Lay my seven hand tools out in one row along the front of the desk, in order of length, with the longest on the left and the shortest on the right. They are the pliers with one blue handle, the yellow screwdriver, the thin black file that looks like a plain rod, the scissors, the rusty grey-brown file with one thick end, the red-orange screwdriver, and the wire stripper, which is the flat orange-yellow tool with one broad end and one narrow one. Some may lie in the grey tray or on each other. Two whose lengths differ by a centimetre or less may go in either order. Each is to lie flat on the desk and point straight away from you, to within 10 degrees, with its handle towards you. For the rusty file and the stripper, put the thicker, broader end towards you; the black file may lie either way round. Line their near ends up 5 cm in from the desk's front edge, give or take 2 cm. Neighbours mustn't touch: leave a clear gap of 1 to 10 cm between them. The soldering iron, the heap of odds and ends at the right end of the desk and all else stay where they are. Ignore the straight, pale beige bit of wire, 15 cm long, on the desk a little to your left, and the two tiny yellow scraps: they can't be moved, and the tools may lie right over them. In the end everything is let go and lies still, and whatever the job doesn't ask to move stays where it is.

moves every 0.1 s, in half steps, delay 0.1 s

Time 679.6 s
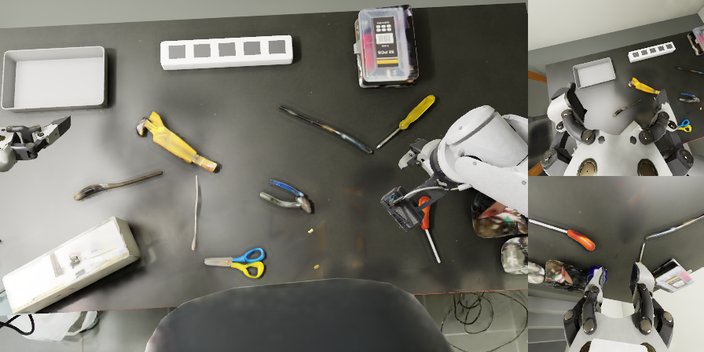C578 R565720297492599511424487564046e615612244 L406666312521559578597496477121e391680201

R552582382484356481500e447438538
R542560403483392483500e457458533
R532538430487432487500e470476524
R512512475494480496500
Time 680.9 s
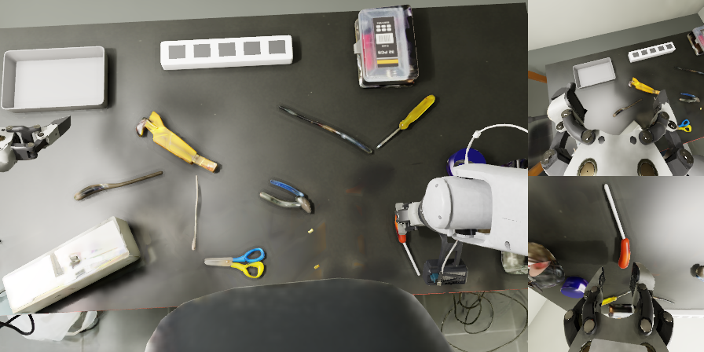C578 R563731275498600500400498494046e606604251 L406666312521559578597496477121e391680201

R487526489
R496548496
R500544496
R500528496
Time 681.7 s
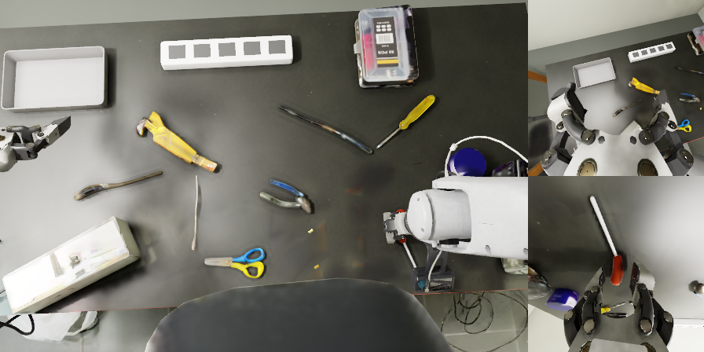C578 R560740273498600500400498491039e604611256 L406666312521559578597496477121e391680201

R500500502500500500468
R500500502500500500479
R500490500500500500479
R498480500500500500479
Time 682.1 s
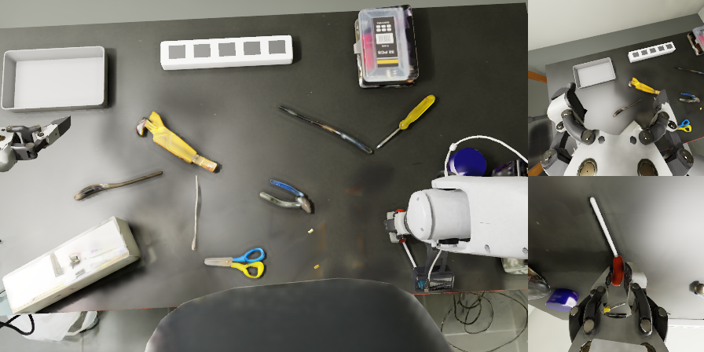C578 R560739273498600500400498491022e604609256 L406666312521559578597496477121e391680201

R500460500
R502446500
R502462504
R500484504
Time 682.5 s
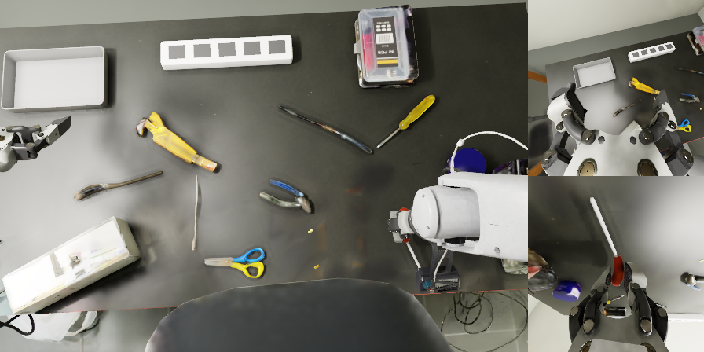C578 R560731273498600500400498491022e605605253 L406666312521559578597496477121e391680201

R500496498
hold
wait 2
R498498498500508500490
R496500498500516500490
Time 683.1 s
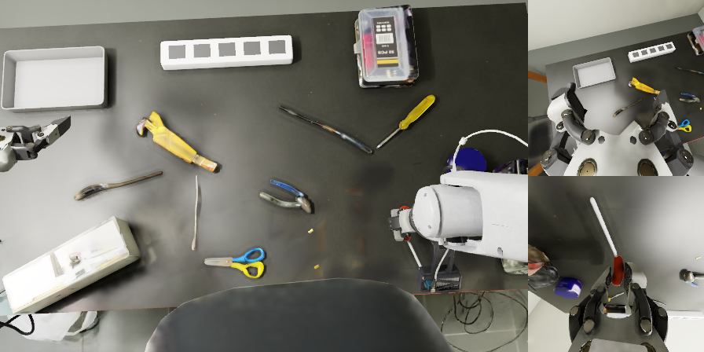C578 R560731273498600500400498492022e606605252 L406666312521559578597496477121e391680201

R482500495500544502490
R473500490500572502490
R461502485500588502490e527556494
R457504483500594504490e503536510
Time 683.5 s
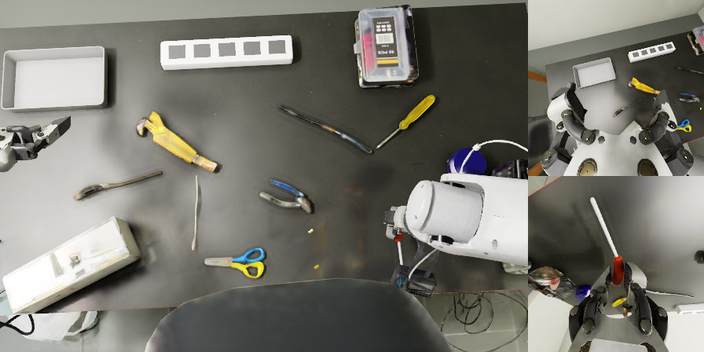C578 R557731272499600501405498531022e610612250 L406666312521559578597496477121e391680201

R459502483498604500490
R459502481498614498490
R462502479496622496490
R464502475494624496490e488540519
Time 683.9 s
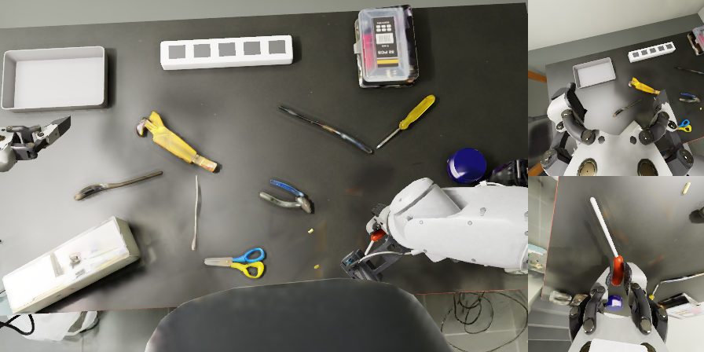C578 R548731271497600503453496588022e609618253 L406666312521559578597496477121e391680201

R464500477496616496490e495550514
R460502477496598500490
R459502481498594502490
R461502483500594500490
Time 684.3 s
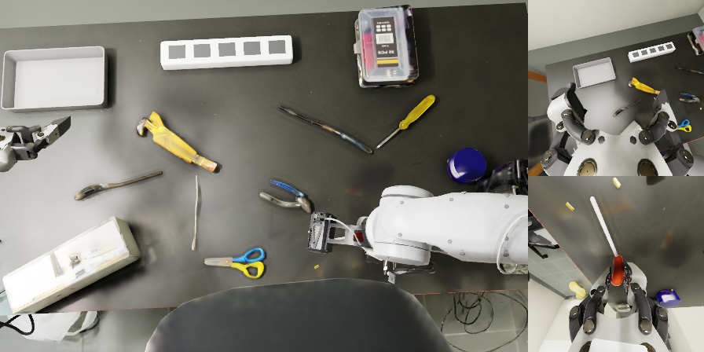C578 R543731268501600502525498597022e608625256 L406666312521559578597496477121e391680201

R461502483498594500490e496560504
R459502483498594502490e498572498
R459504481498596502490
R452504476493560509490
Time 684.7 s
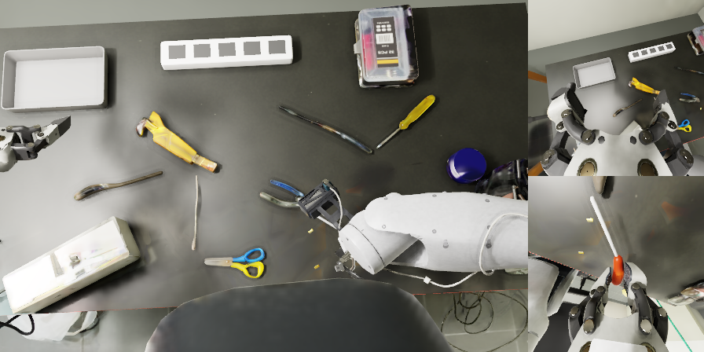C578 R536730265502600501584498554022e606634257 L406666312521559578597496477121e391680201

R475502490500554500490
R490502501505570490490e417390562
R497502510507590487490e426420550
R507524513507582485490e433454541
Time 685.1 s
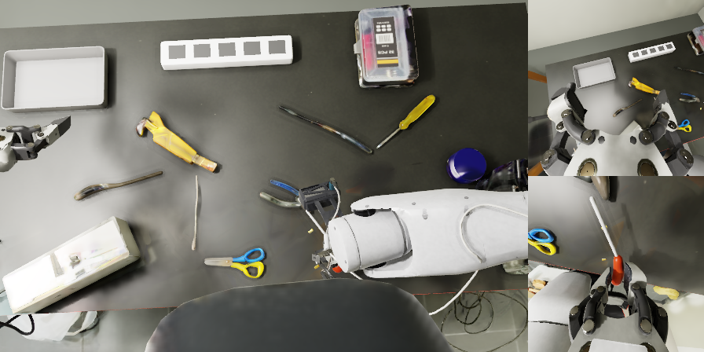C578 R527731260495600497598506521022e598629263 L406666312521559578597496477121e391680201

R515544511505570482490e437480537
R521550512505548482490e443488532
R519544508503522486490e452492524
R508524503
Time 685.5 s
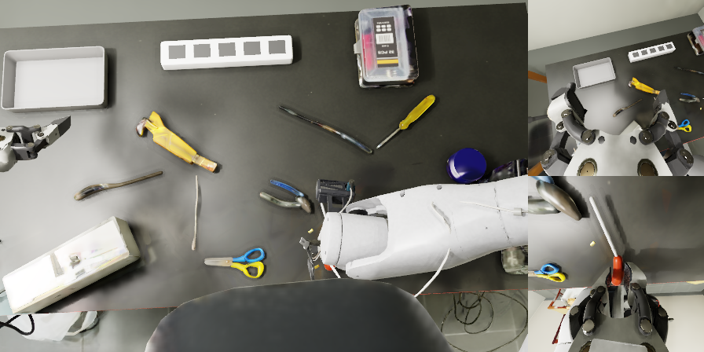C578 R528738261502600499600498490022e590625268 L406666312521559578597496477121e391680201

R502510502
R500506500500500500514e473472510
R500504498500500500513e463464511
R504500504502498498510
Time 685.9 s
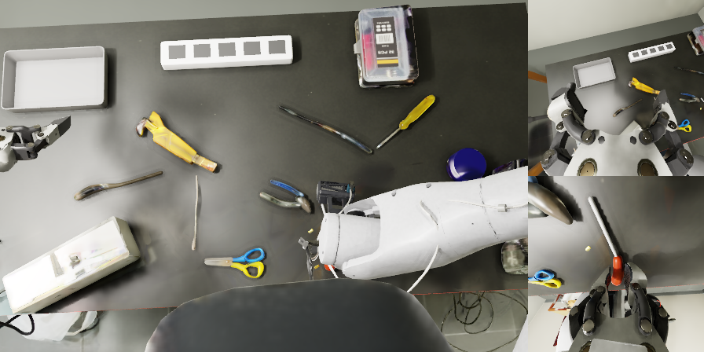C578 R528740261502600499600498490032e586623270 L406666312521559578597496477121e391680201

hold
hold
hold
R500488498
R500478498
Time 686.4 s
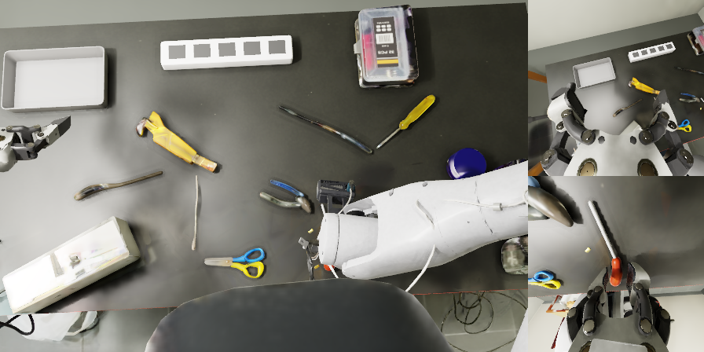C578 R529739261502600500600498491033e583619270 L406666312521559578597496477121e391680201

R493456509500492500500e480440496
R487438517500482500500e471416492
R464450553504446500531
R444474578504418500531
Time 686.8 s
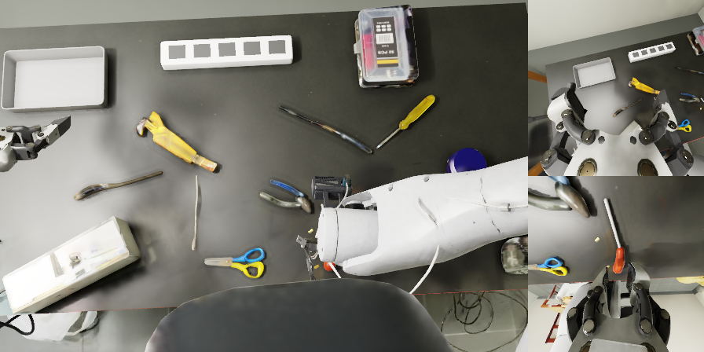C578 R526731263502600498600499504039e578610270 L406666312521559578597496477121e391680201

R428490597504404500518
R424498602504394498500
R430506599506400496500
R435512589506408496500
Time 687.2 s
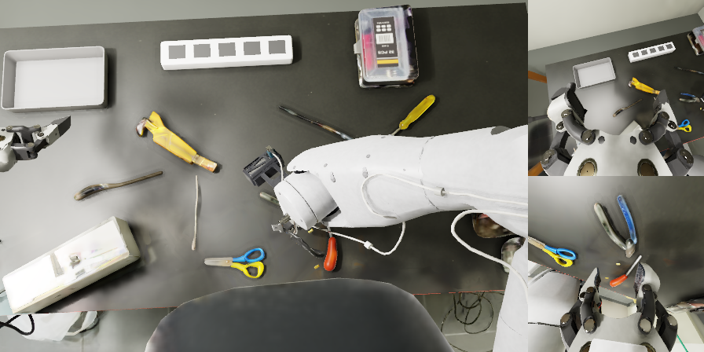C578 R509729284500600500565500576063e558604271 L406666312521559578597496477121e391680201

R457516557502442498500e457532509
R477516530502474498500e487534509
R489512507498490500500
R496504502
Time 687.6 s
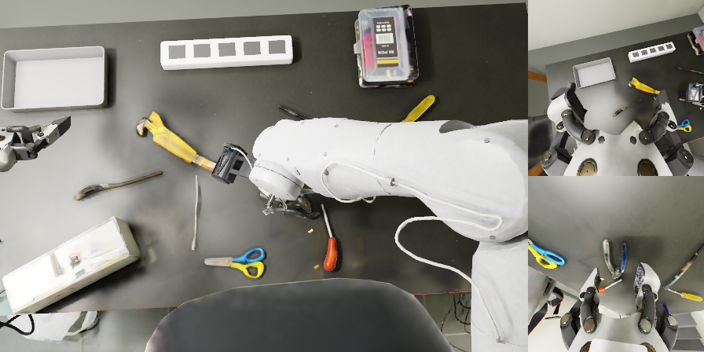C578 R502731293501600502541498591063e549607272 L406666312521559578597496477121e391680201

hold
hold
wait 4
R502524494
R505548486
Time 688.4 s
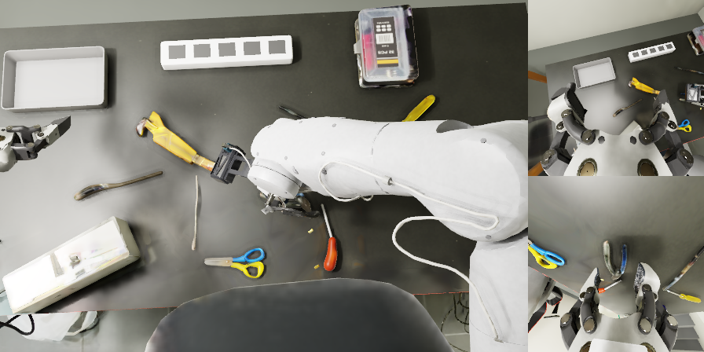C578 R502733293501600502540498592063e549609272 L406666312521559578597496477121e391680201

R507544489
R504528494
R500516502
R500512502
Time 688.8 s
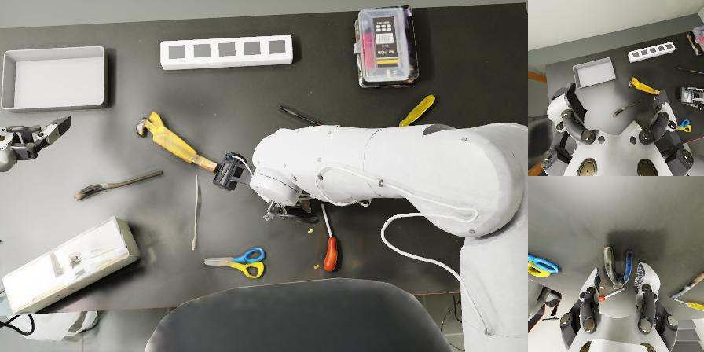C578 R503740291501600501540499592063e548613273 L406666312521559578597496477121e391680201

R502506502502500502460e508508503
R502502502502500502460e510504503
R502500500500502500460
R500500500500500500460
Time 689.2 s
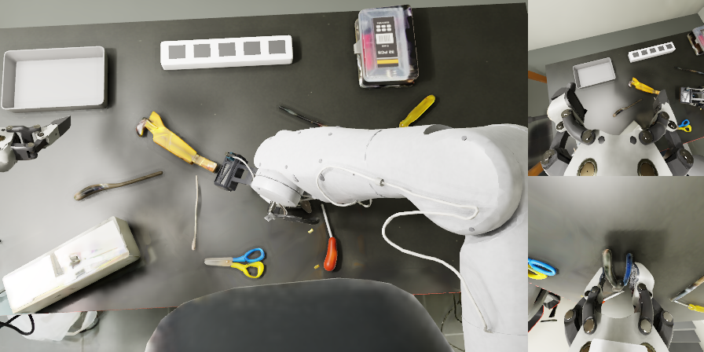C578 R503740291501600502540498592045e548614274 L406666312521559578597496477121e391680201

R500490500500500500460
R500480500500500500460
R500458502
R502444502
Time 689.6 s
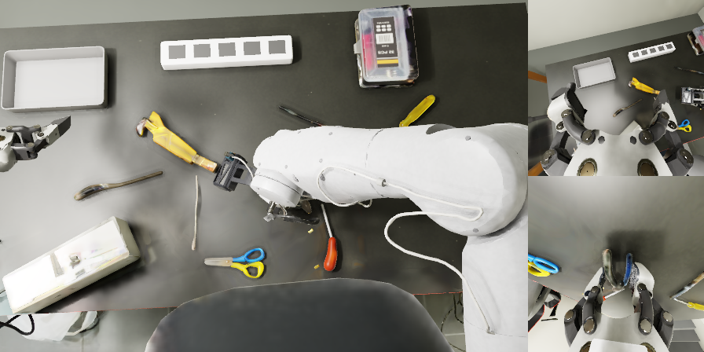C578 R503738291501600501540498592045e549612273 L406666312521559578597496477121e391680201

R500460504
R500482504e514494499
R502494500e512502501
hold
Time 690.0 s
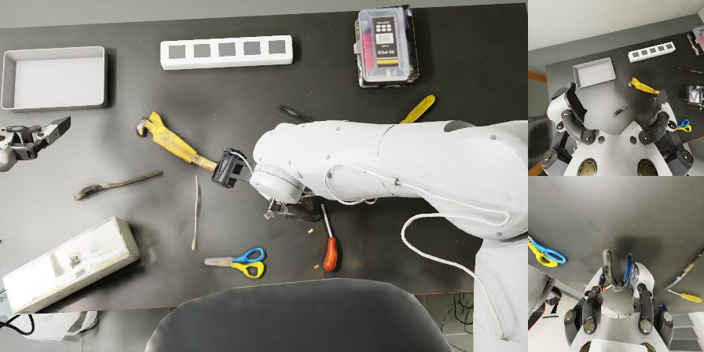C578 R503731291501600502540498592045e551608272 L406666312521559578597496477121e391680201

hold
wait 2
R508500497500494500490
R516500495500486500490
R547498484500458500490
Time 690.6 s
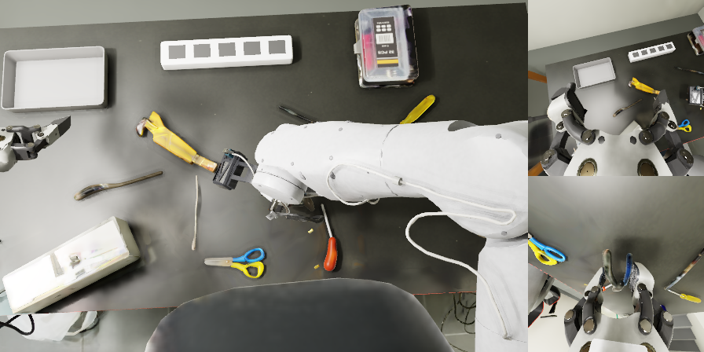C578 R504731290501600501535498594045e553606272 L406666312521559578597496477121e391680201

R576498474500434500490
R601498464500422498490
R607498463500414498490e569468486
R612498459500412498490e580474484
